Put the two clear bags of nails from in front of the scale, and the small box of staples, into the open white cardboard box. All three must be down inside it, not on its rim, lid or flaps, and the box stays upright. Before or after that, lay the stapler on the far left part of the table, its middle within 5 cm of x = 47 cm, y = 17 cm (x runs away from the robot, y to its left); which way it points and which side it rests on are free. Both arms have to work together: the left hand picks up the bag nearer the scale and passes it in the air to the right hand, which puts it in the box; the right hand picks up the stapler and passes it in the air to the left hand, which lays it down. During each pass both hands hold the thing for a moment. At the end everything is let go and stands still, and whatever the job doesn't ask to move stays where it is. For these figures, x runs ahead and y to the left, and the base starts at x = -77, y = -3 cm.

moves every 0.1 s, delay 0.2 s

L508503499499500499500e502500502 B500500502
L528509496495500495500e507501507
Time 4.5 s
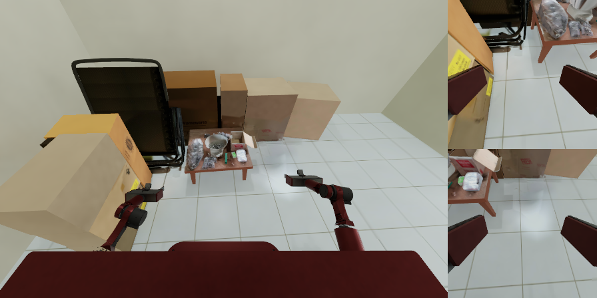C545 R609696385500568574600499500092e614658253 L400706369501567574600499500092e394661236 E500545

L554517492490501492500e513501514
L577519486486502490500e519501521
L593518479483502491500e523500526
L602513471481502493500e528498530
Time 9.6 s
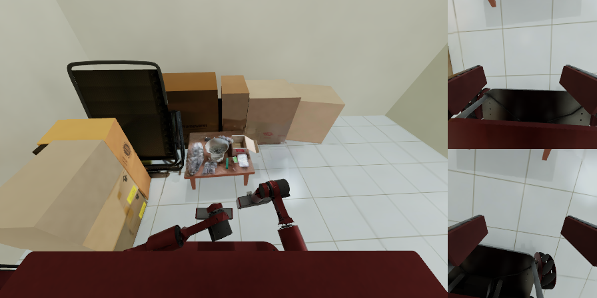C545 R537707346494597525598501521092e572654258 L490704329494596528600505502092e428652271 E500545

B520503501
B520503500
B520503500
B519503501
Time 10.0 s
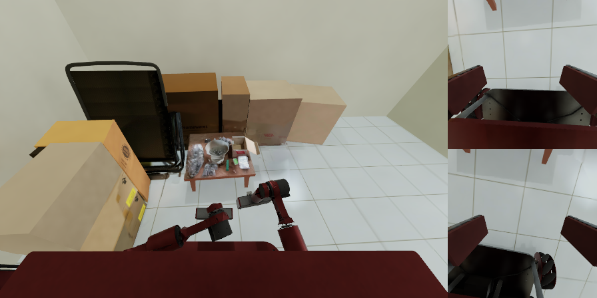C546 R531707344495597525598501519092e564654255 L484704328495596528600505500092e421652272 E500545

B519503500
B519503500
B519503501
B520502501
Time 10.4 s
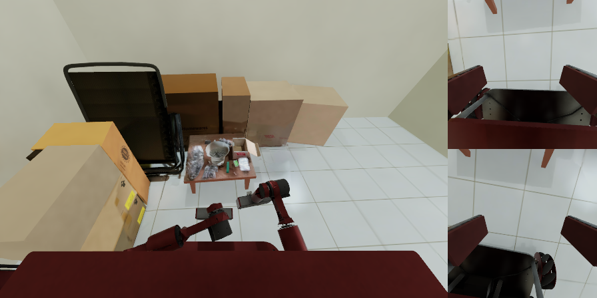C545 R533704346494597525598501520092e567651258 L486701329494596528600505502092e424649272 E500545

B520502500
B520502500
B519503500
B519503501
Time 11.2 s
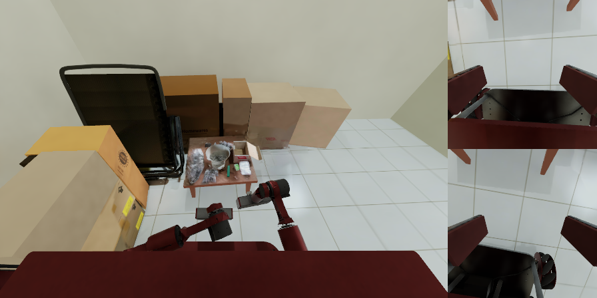C546 R534707344494597525598501520092e568654255 L487704327494596528600505501092e425652270 E500545

B519503500
B520503501
B520502501
B520502500
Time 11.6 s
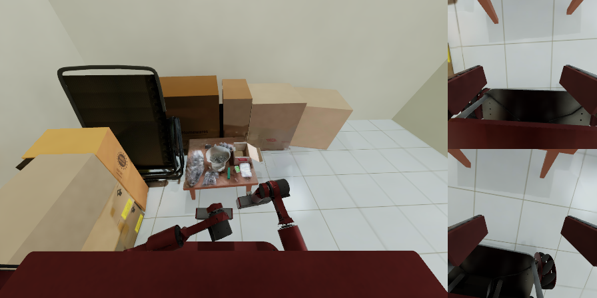C545 R534703346494597525598501520092e569650258 L487700330494596528600505501092e425648273 E500545

B520502500
B519503500
B519503501
B519503501
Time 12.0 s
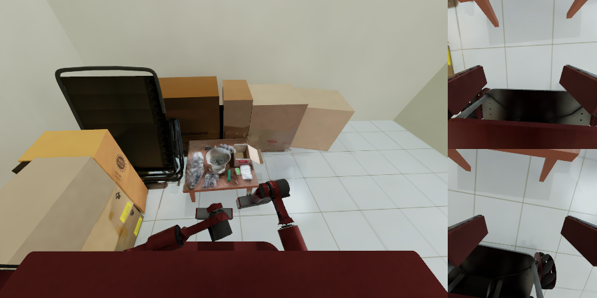C545 R534706349494597525598501520092e568653261 L487703332494596528600505502092e425651275 E500545

B519503500
B519503500
B519503500
B520503500
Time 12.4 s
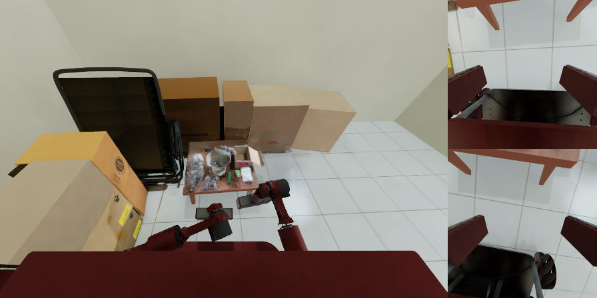C544 R532706347495597525598501519092e565653258 L485703330495596528600505501092e422651274 E500545

B520503501
B520503501
B519503501
B519502500
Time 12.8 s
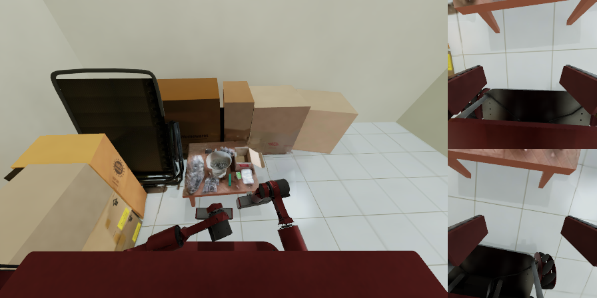C545 R536704343494597525598501520092e570651255 L489702326494596528600505501092e427650269 E500545

B519502500
B519502500
B520503500
B520503501
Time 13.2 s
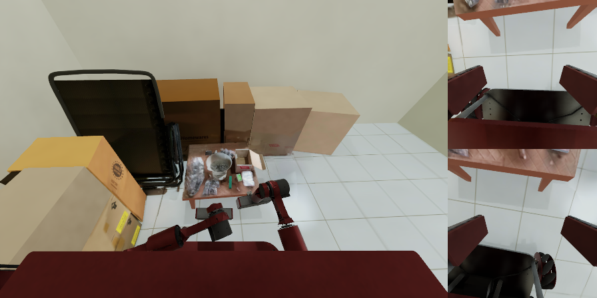C545 R534706345494597525598501521092e569652257 L487703327494596528600505503092e425651270 E500545

B520503501
B519503500
B519503500
B519503500
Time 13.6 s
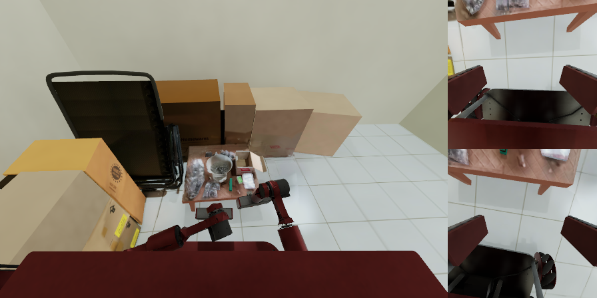C544 R535702345494597525598501521092e569649257 L488699328494596528600505502092e426647270 E500545

B519503500
B519503501
B519502501
B519502500
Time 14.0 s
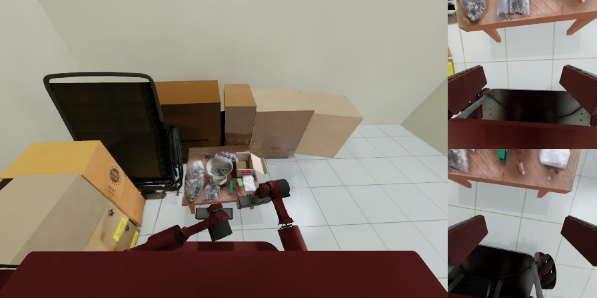C545 R535707348494597525598501520092e570654260 L488704331494596528600505502092e426652274 E500545

B520502500
B520503500
B520503501
B520503501
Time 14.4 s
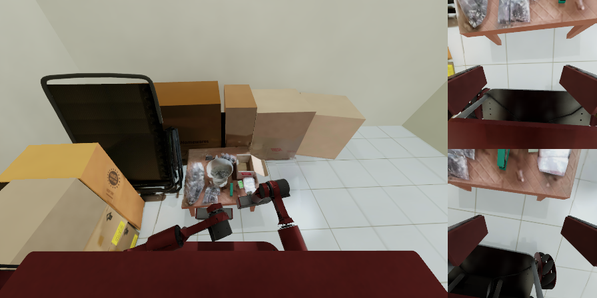C544 R534704343494597525598501521092e569651254 L487701325494596528600505502092e425649268 E500545

B519503500
B519503500
B519503501
B519503500
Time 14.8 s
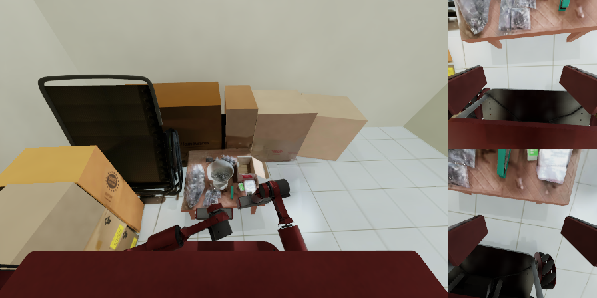C545 R534706346494597525598501520092e569653257 L487703329494596528600505502092e425651271 E500545

B519503500
B519503501
B519502500
B520502500
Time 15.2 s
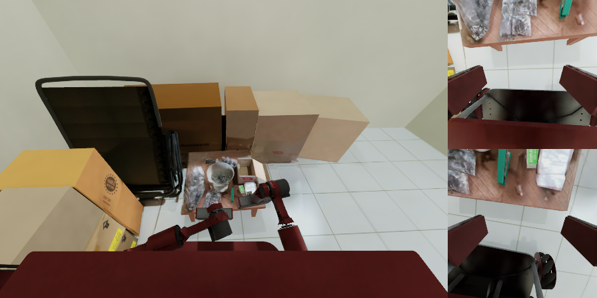C545 R532705343494597525598501521092e567652255 L485702326494596528600505502092e423650269 E500545

B520502500
B520503501
B520503501
B519503500
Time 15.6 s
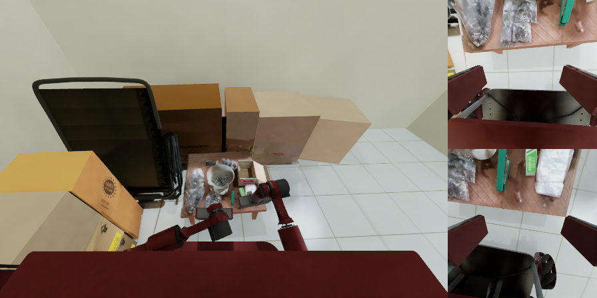C545 R535704345494597525598501520092e570651257 L488701328494596528600505502092e426649271 E500545

B519503500
B519503501
B519503500
B519503500
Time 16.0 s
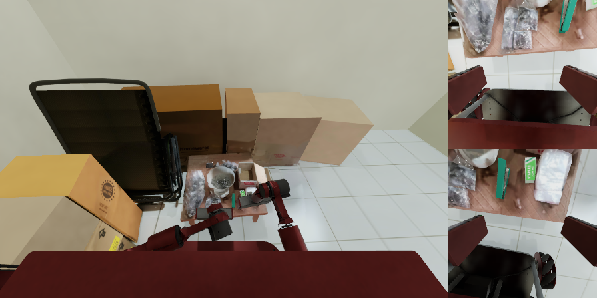C545 R533706341494597525598501520092e568653253 L486703324494596528600505502092e424651267 E500545

B519503501
B520503501
B520502500
B520502500
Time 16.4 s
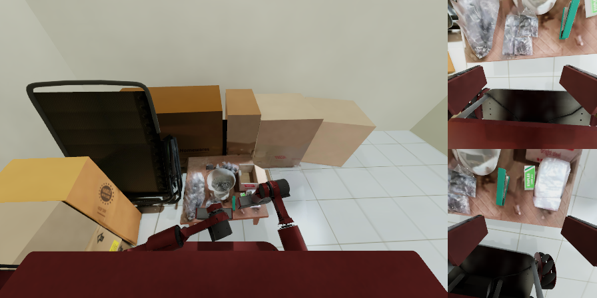C545 R533706349494597525598501521092e568653261 L486703332494596528600505502092e424651275 E500545

B520502501
B519503500
B519503500
B519503501
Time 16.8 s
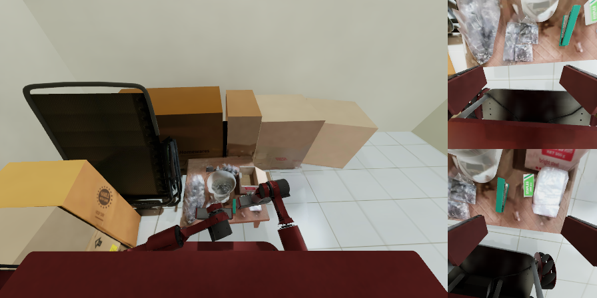C545 R535704346494597525598501521092e570651258 L488701328494596528600505503092e426649271 E500545

B519503501
B519503500
B520503500
B520503500
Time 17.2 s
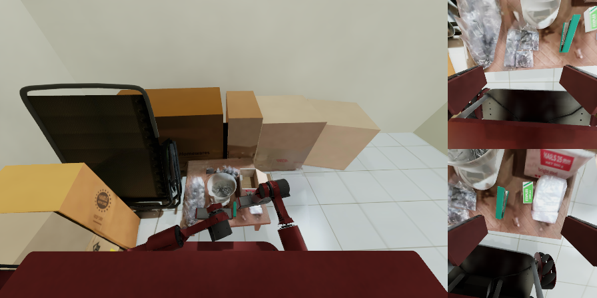C545 R535706344494597525598501520092e569652256 L488703327494596528600505502092e426651270 E500545

B520503501
B519503501
B519502500
B519502500
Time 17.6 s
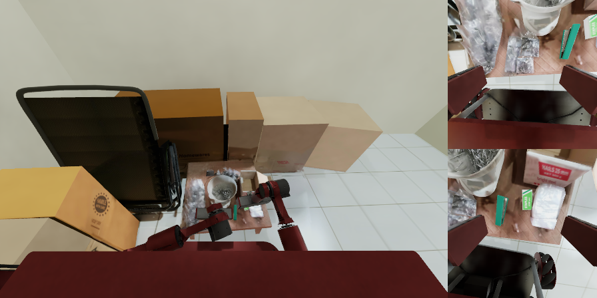C544 R537705347494597525598501520092e571652258 L490702330494596528600505502092e428650273 E500545

B519502501
B520503500
B520503500
B520503501
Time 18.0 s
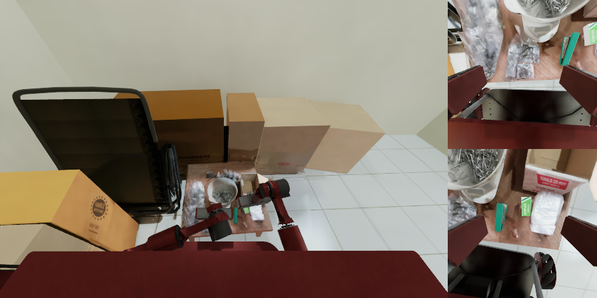C545 R535703346494597525598501520092e569650257 L488701329494596528600505502092e426649271 E500545

B519503500
B514502500
B509502500
hold
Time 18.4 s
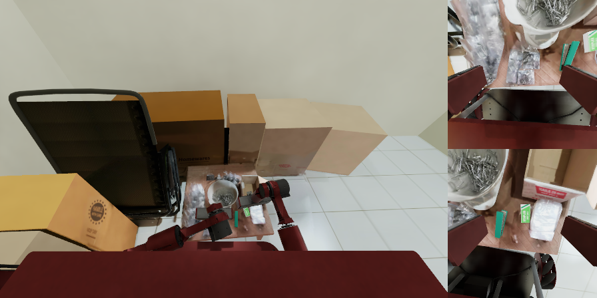C545 R534707345494597525598501521092e569654257 L487704328494596528600505502092e425652270 E500545

hold
hold
hold
R500503500500505501472
R500507500499510501472
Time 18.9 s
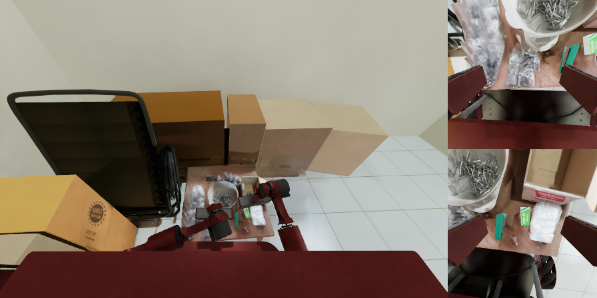C545 R538707345494597525598501520092e573654257 L491704328494596528600505502092e429652271 E500545

R500510501499514502492
R499512501498516503500
R500513500498517503500
R499513501498517503500
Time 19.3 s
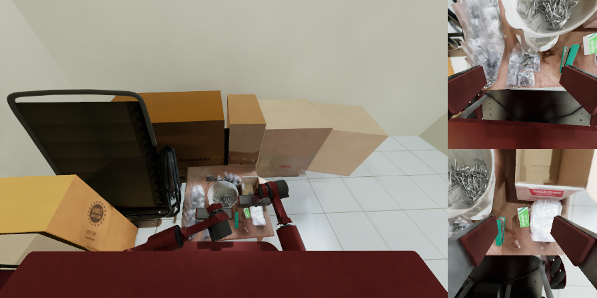C545 R540710346497597525600502503065e571653256 L491704328494596528600505502092e429652271 E500545

R499513501498517503500
R500513500498517503500
R500512500498517503500
R500511501498516503500
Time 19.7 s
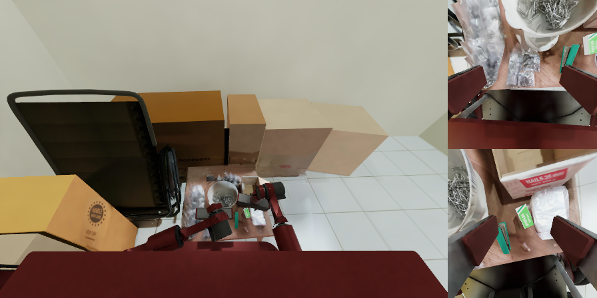C545 R540716346499597522597507476065e567652256 L491704328494596528600505502092e429652271 E500545

R499508500499510502500
R499507500499509502500
R500509501499512502500
R500508500499510501500
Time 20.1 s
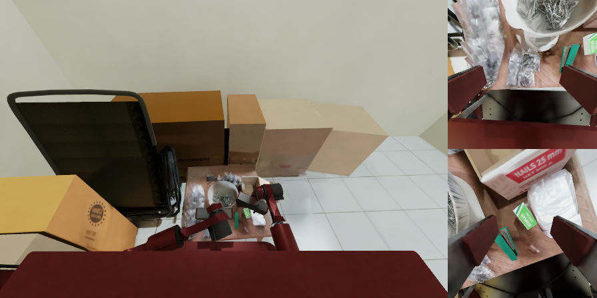C545 R540721346499598520588510454065e564650256 L491704328494596528600505502092e429652271 E500545

R500506500499511502500
R500507501498513503500
R500504501499508502500
R499503500499508501500
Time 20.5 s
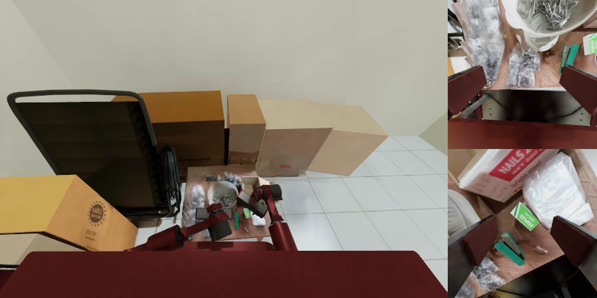C545 R540724346500598518580511440065e562649257 L491704328494596528600505502092e429652271 E500545

R500506499498512502500
R499504500499508501500
R499503500500507501500
R500504500499510502500
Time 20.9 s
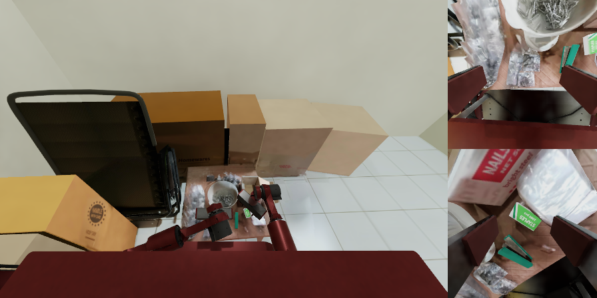C545 R540726346500599516570512429065e561648258 L491704328494596528600505502092e429652271 E500545

R501504500499510502500
R499503500499509502500
R499503500499509502500
R500503501499509501500
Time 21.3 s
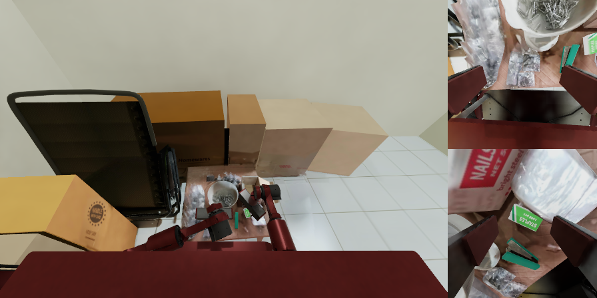C545 R540728346499599515557513419065e560647259 L491704328494596528600505502092e429652271 E500545

R500503500499508501500
R500503500499508502500
R500503500499508502500
R499503501499508501500
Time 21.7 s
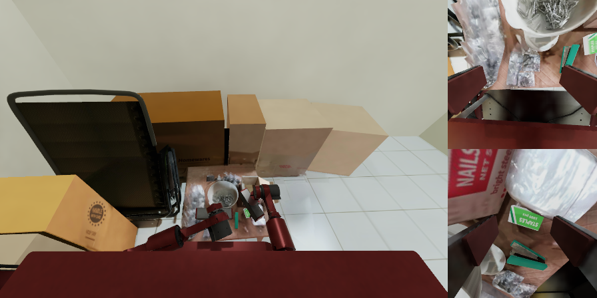C545 R540729346499599514547513412065e559647260 L491704328494596528600505502092e429652271 E500545

R499503501499508501500
R500502500499509502500
R500503500499509502500
R500503500499509501500
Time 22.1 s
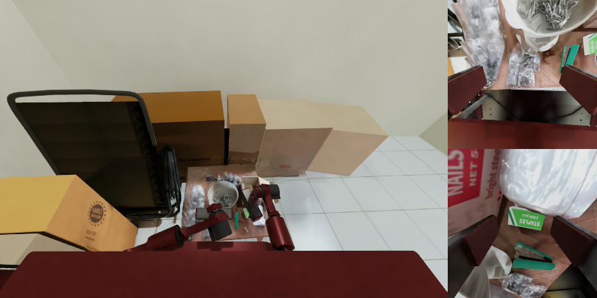C545 R540730346499599513535512407065e558646261 L491704328494596528600505502092e429652271 E500545

R500503500499508501500
R500502500500503501500
hold
hold
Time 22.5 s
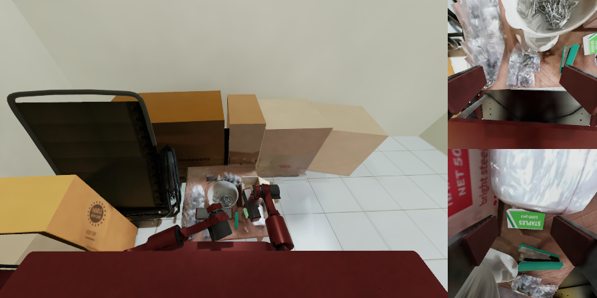C545 R540731347498599511523512403065e557645262 L491704328494596528600505502092e429652271 E500545

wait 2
R499501500
R498502500
R499502499
R499503499
R498503500
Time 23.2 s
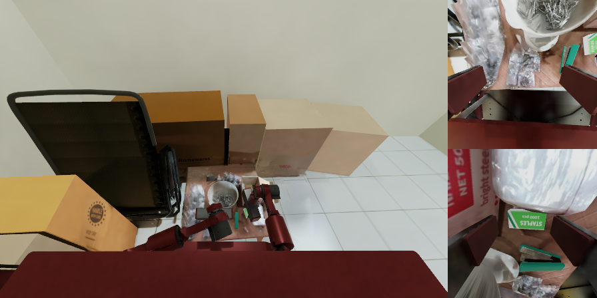C545 R540731347498599512523512403065e557645262 L491704328494596528600505502092e429652271 E500545

R498503499
R499503499
R499503499
R498503499
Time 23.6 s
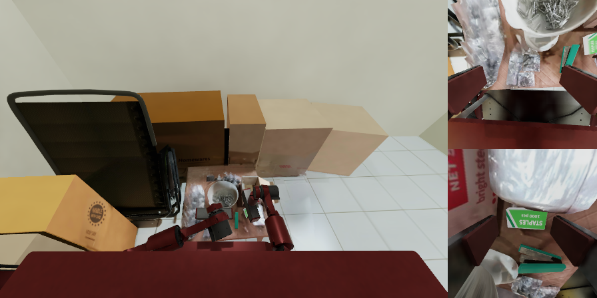C545 R539732347498599512523512403065e557645262 L491704328494596528600505502092e429652271 E500545

R498503499
R500503500
R500503500
R500503500
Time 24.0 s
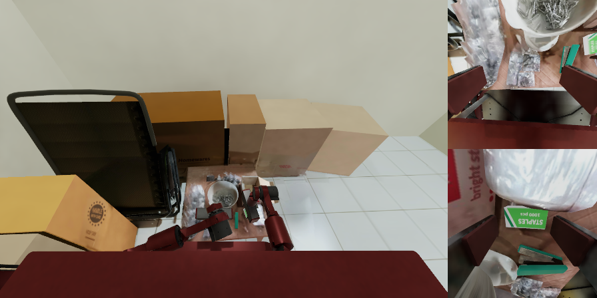C545 R538734346498599512523512403065e557645262 L491704328494596528600505502092e429652271 E500545

R500503500
R500504500
R500504499
R500503499
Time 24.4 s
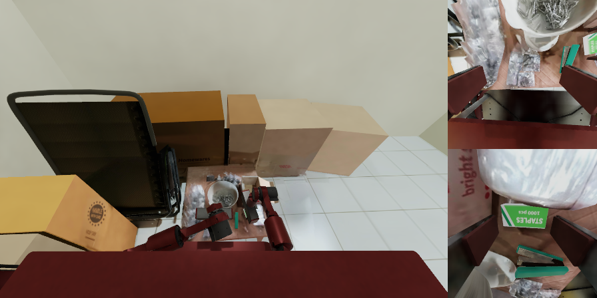C545 R537735346498599512523512403065e557645262 L491704328494596528600505502092e429652271 E500545

R500503500
R500503500
R500502500
R500502499
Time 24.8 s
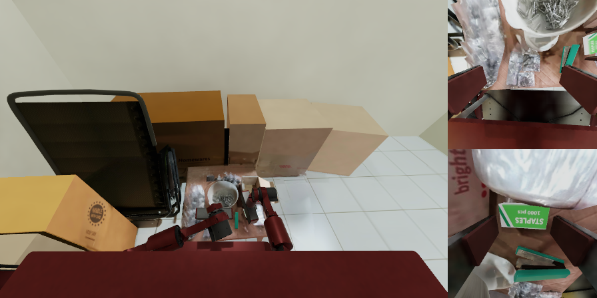C545 R537736345498599512523512404065e558645262 L491704328494596528600505502092e429652271 E500545

R500503498
R500503498
R500502499
R500503499
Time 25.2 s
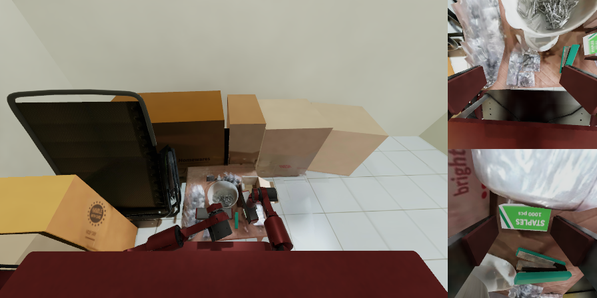C545 R537736346498599512523512404065e558645262 L491704328494596528600505502092e429652271 E500545

R500503498
R500502499
hold
hold
